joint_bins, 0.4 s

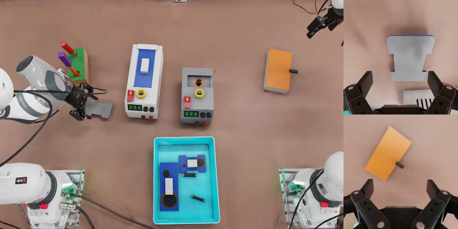R joints -22 -1 22 -120 1 120 -21, 540 -520 281, 0 0 -100, 37 -93 0, 87. L joints 5 0 -21 -160 -49 151 -51, 331 380 60, -9 -34 -94, 98 -20 -2, 88. Camera -38 27 1054, 32 1 -95, -1 -100 -1

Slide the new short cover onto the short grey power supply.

128 128 128 128 128 128 128 255 128 137 127 130 121 134 137 255
